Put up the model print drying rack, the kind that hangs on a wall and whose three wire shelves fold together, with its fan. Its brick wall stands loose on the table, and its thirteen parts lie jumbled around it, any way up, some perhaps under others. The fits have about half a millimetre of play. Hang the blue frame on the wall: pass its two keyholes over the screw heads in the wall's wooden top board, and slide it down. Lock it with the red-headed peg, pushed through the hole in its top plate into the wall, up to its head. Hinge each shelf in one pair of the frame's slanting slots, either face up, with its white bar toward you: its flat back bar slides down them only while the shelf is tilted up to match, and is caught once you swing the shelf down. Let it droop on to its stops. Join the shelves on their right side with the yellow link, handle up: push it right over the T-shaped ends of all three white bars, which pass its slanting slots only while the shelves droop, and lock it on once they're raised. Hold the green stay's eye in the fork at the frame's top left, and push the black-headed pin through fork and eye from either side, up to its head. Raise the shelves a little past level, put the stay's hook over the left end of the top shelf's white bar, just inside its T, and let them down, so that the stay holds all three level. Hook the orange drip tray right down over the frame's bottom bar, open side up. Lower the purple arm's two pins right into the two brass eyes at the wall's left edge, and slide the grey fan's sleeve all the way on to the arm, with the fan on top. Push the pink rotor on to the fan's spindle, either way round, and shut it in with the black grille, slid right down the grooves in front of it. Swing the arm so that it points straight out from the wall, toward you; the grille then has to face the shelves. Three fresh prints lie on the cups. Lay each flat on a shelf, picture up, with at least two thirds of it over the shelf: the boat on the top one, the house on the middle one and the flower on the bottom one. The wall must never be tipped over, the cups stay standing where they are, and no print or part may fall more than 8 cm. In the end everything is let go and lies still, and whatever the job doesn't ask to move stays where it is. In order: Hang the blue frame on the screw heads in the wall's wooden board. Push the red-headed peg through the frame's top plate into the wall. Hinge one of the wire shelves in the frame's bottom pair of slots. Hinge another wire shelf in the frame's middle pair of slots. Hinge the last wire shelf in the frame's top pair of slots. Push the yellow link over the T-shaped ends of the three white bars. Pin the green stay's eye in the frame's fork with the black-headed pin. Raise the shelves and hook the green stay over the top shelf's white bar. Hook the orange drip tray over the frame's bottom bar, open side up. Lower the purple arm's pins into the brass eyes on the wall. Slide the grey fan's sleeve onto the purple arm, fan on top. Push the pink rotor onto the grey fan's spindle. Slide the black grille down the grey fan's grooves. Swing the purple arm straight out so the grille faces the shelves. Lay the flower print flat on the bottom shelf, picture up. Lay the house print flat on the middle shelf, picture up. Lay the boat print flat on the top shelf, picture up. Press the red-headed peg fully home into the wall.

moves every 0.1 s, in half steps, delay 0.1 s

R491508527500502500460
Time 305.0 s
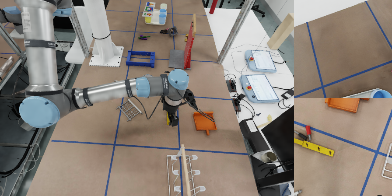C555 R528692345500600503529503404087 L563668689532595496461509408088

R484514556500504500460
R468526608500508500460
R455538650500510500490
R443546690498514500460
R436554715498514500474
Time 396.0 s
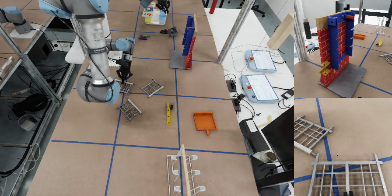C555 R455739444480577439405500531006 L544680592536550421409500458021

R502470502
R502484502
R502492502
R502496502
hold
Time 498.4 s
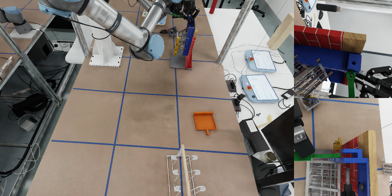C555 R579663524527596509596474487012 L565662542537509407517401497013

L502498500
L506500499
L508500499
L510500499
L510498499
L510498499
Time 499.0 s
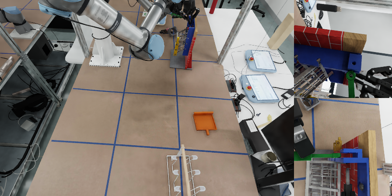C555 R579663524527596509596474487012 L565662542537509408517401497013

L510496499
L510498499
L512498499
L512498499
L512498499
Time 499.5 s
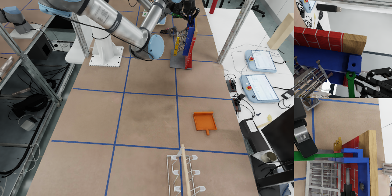C555 R579663524527596509596474487012 L566662542537509408517401497013

L510496499
L510496499
L510496499
L510496499
L510498499
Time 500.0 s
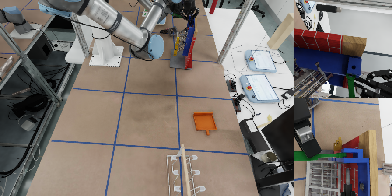C555 R579663524527596509596474487012 L568662542537509408517401497013

L510498499
L512498499
L500500500
L500500500
hold
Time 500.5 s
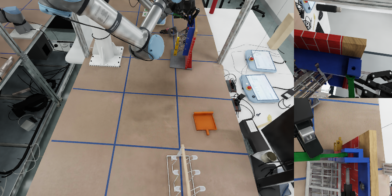C555 R579663524527596509596474487012 L568662542537509407517401497013

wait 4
L498498500
L498498500
L496496500
L498496500
L502498500
L506500499
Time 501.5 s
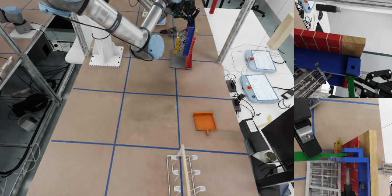C555 R579663524527596509596474487012 L568661542537509407517401498013

L508500499
L510500499
L510500499
L510498499
L510498499
L500500500
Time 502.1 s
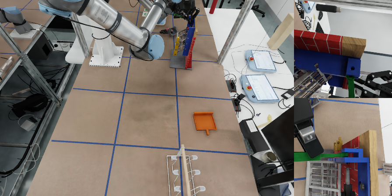C555 R579663524527596509596474487012 L568662542537509407517401497013

hold
hold
hold
hold
hold
hold
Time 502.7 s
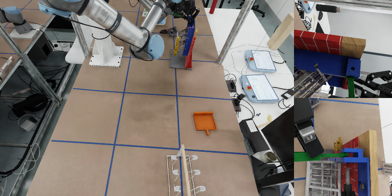C555 R579663524527596509596474487012 L568662542537509408517401497013

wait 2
L498498500
hold
L500498500
L502498500
L504500500
L506500499
L508500499
L510498499
L512498499
L500500500
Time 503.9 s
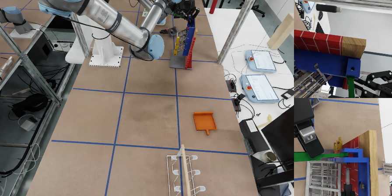C555 R579663524527596509596474487012 L569662542537509407517401497013

hold
hold
hold
hold
hold
hold
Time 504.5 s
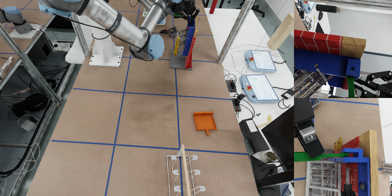C555 R579663524527596509596474487012 L568662542537509407517401497013

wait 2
L498500500500502500490
L492500503500504500490
L487498506498508500490
L481498506498510500490
L479498508498510500490
L479498508498510500490
L483498508498508500490
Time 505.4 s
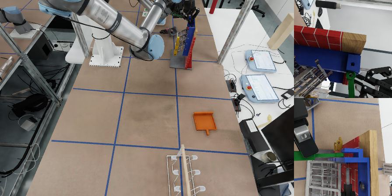C555 R579663524527596509596474487012 L566662542533508406517401498013

L487498508500506500490
L493500507
L497500506
L498498504
L500498504
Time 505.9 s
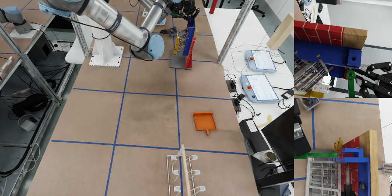C555 R579663524527596509596474487012 L564662543530508405517401497013

L500498502
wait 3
L502498500
L504500500
L506500499
L508500497
L510500497
L510500497
L508500497
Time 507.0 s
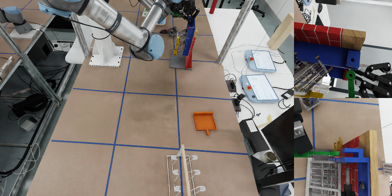C555 R579663524527596509596474487012 L565661543530508405516401497013

L506500497
L504500498
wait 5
L500502500
L500502498
hold
L502502498
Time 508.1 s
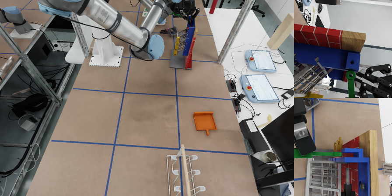C555 R579663524527596509596474487012 L566661543530508405517401497013

L504502498
L504502498
L504500500
L506500499
L506500499
L506500499
L500500500
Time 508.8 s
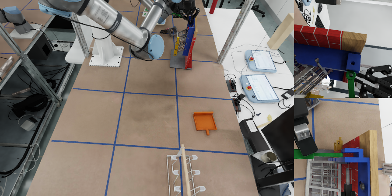C555 R579663524527596509596474487012 L566662542530508405516401497013

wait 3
L498500502
L498500504
hold
L500500502500502498490
L502500500
L504498500498504498490
L506498497498506496490
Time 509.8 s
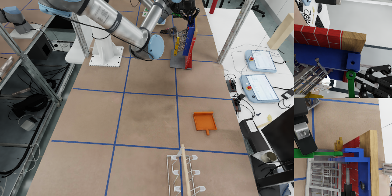C555 R579663524527596509596474487012 L566662543530508405516401497013

L508498497498506496490
L508498497498506496490
L506498497
L508498497
L510498499
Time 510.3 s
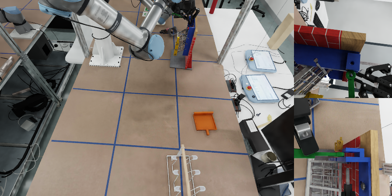C555 R579663524527596509596474487012 L567662543527506404514401498013

L508498499
L510498499500498498490
L510498499
L508498499
L508498499
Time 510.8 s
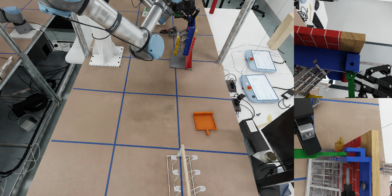C555 R579663524527596509596474487012 L568661542527506404514401498013

L508498497498502498490
L508498497
L508496497498504496490
L508498497
L506498497
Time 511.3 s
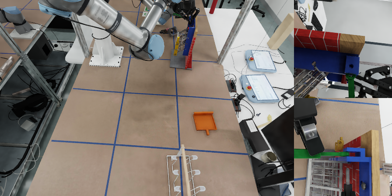C555 R579663524527596509596474487012 L569662542527505404513401499013

L506498497
L508498497
L506498497500498498490
L508496497
L508496497
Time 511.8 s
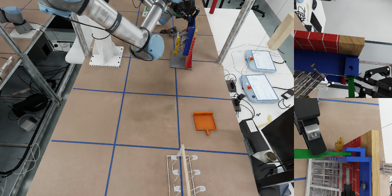C555 R579663524527596509596474487012 L569662542526504404512401499013

L508496497
L508498497502502500490
L510498497502506500490
L508498497504506500490
L506498497502506500490
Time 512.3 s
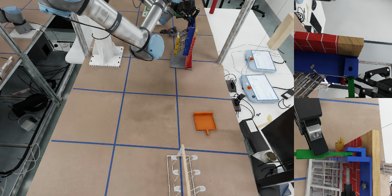C555 R579663524527596509596474487012 L570661542526504403511401498013

L504498498
L504498498
L504498498
L504498498
L502498498
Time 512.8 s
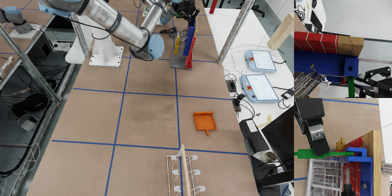C555 R579663524527596509596474487012 L570661542524505403511401498013

L502498498
L502498498
hold
L502498498500502502490
hold
L502500500500504502490
L502500500498506500490
hold
L502500500498506500490
